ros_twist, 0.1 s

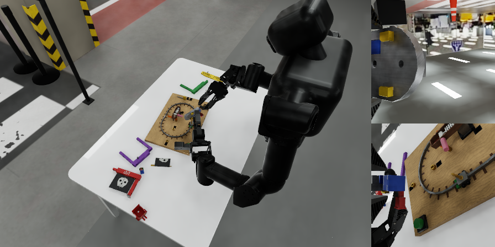R 384 -14 209, 44 52 -74, -88 40 -24, 29. L 397 30 196, 55 -80 24, -16 18 97, 76. Camera 49 745 1082, 31 -55 -78, -87 -50 0

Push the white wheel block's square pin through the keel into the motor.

right_twist: {linear: {x: 0.016, y: -0.115, z: -0.008}, angular: {x: -0.06, y: 0.13, z: -0.03}}
right_gripper: {position: 0.036}
left_twist: {linear: {x: 0.000, y: 0.000, z: 0.000}, angular: {x: 0.00, y: 0.00, z: 0.00}}
left_gripper: {position: 0.035}
